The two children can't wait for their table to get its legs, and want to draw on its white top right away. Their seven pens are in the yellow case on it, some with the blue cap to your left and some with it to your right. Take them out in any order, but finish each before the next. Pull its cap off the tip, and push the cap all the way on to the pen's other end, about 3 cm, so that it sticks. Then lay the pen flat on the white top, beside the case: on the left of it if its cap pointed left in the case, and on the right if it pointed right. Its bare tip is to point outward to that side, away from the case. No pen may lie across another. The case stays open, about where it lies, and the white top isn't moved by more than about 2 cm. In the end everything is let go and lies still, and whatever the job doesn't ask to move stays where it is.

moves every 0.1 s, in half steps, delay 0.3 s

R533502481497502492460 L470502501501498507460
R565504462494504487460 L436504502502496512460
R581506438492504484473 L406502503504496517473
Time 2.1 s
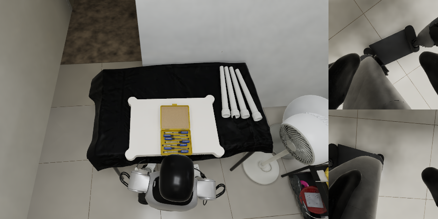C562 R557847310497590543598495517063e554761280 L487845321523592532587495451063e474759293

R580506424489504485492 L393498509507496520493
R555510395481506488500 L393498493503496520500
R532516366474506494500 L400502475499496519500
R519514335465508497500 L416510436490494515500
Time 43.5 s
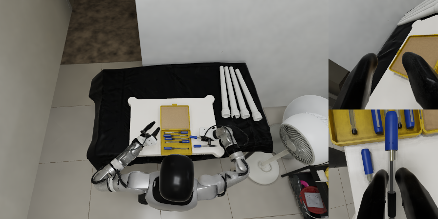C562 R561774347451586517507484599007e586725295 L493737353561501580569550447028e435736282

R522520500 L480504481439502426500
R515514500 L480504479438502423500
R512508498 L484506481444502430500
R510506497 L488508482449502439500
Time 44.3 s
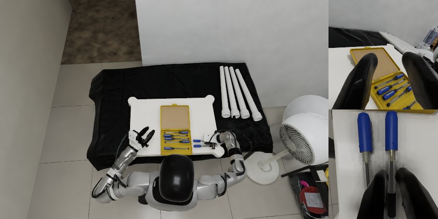C562 R564780348451585519503480598009e585729294 L486738349560500580571454446028e437738272

R506500500 L503510493492504499500
R504500500 L503512493493504501500
L503512493495502502500
L505512493495504502500
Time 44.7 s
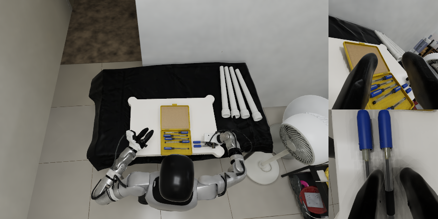C562 R565780347451585519504480598018e585729294 L485738348561500580565443450028e437737271

L504508495
L501508496
L498504499
L500502500
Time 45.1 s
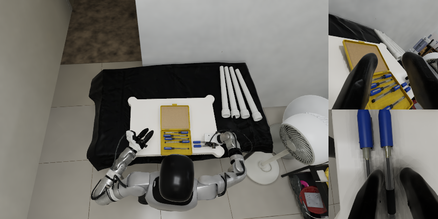C562 R565780347451585519504480598018e585729294 L486739347562501579565442450028e436737270

hold
hold
R487478499
R475458498498498499500
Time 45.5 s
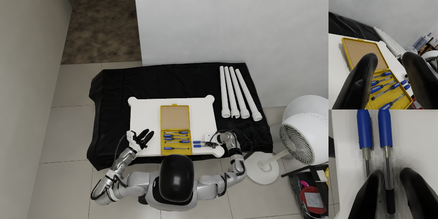C562 R565780347451585519504480598018e586728294 L486739347562502578565442450028e436737270

R447440498496496499500
R429434499494496498500
R401446495491496496500
R378460492488496493500
R363490488486494492500
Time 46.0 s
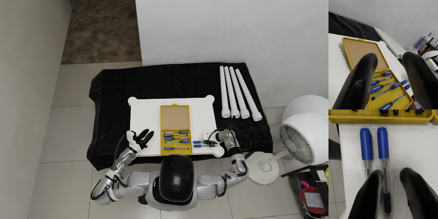C562 R557770348452586517503482598018e585725296 L486739347562502578565442450028e436737270

R359512486485494490500
R383530490487496490500
R408534493491498490500
R444534499496500490500
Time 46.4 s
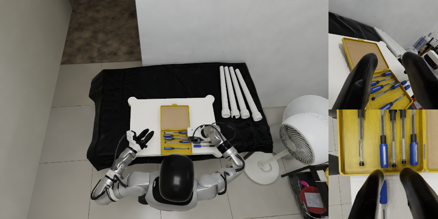C562 R532768346454588507498491600018e579725304 L486739347562502578565442450028e436737270

R460526503499500491500
R482514508502500494500
R491506507
R497500507
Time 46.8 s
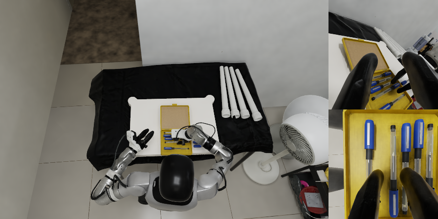C562 R521773344457590502497497600018e572728311 L486739347562502578565442450028e436737270

R496498505
R496498505
R496498505
R497498503
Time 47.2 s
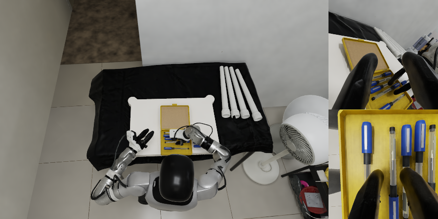C562 R521774345458591502498497600018e570728312 L486739347562502578565442450028e436737270

hold
hold
hold
hold
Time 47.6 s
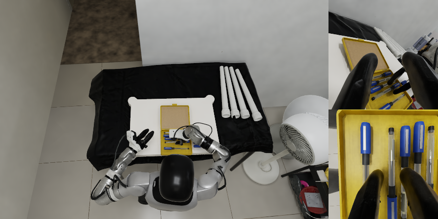C562 R521773345458591503497495600018e570728312 L486739347562502578565442450028e436737270

R500512500500500500495
R499524502500502500495
R501532503
R504534501
R504528501
R502522501
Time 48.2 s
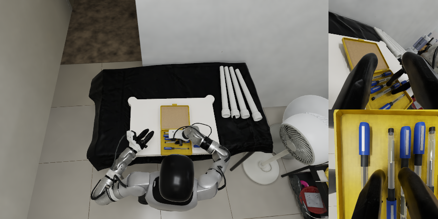C562 R521777345458591504497494600013e569730312 L486739347562502578565442450028e436737270

R503514499
R503510499
R503508497
R503506499
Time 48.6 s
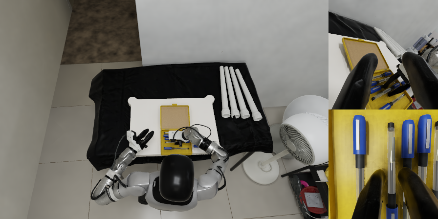C562 R520779346458591504497494600013e569731311 L486739347562502578565442450028e436737270

R503504497498500499487
R503504497498500499487
R500484500499502502494
R499466502499506504494
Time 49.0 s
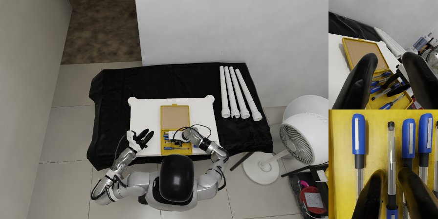C562 R521780346458591504497494600007e569731311 L486739347562502578565442450028e436737270

R494436509500512511494
R490414513501516518494
R481396525505530535494 L508504501497500497500
R476390533507542546494 L519508501496500494500
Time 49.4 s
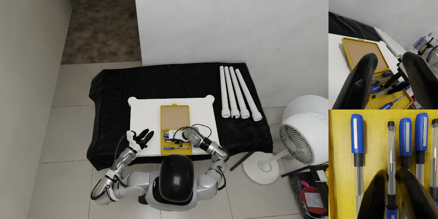C562 R521776347457590506501493600007e570730311 L486739347562502578565442450028e436737271

R468390547508556559494 L539516500490500487500
R466398553508562566494 L552522499486500486500
R468412552509558562494 L576530498481502482500
R476424549509552553494 L591536500479502478500
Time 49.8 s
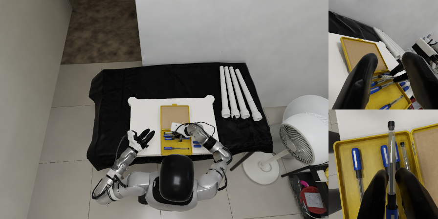C562 R518759352441578521525493597007e570731311 L488741348561501579562438453028e439740272

R488442540508540538494 L590538497479504478500
R490456530505530530494 L579540497480502481500
R496474516505516515494 L564534496484502487500
R496486505501506507494 L551524497489502489500
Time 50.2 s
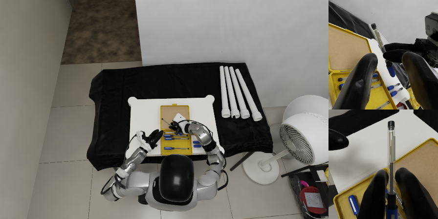C562 R511747360429555545555503584007e565738310 L502745349561501579552424460028e446749276

R499494497 L530514495495502496500
R495496496 L517506496
R493496495 L508498497
R493496495 L505496498
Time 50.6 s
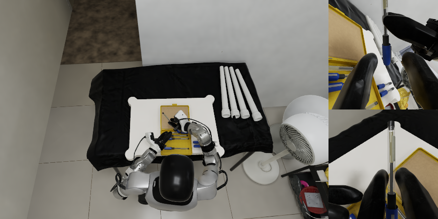C562 R512745363430550551562506579007e562741310 L511750349562503578546417467028e453755278

R495498496 L506496496
R497498497 L506494496
L503494497
L503496499
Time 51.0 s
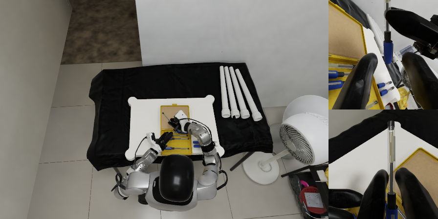C562 R511744363429549551561506579007e562741310 L511751349562504578546418467028e454755278

L503496499
hold
hold
hold
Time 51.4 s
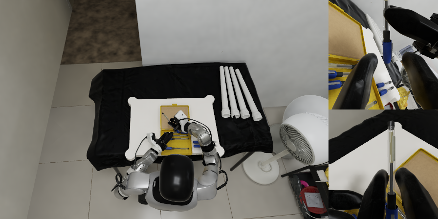C562 R511744362429549551561506579007e562741310 L512750349562503578546418466028e454755278

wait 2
L510502508
L519506518
L524512527497500501500
L525518529
L524516527
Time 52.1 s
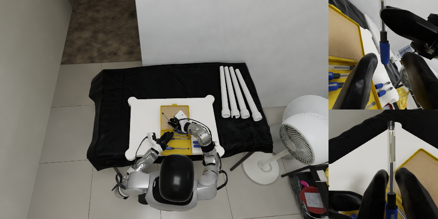C562 R511744362429549551561506579007e562741310 L514749350563501578545418465028e455756280

L524514527
L516512519
L511512515
L506510507497500501471
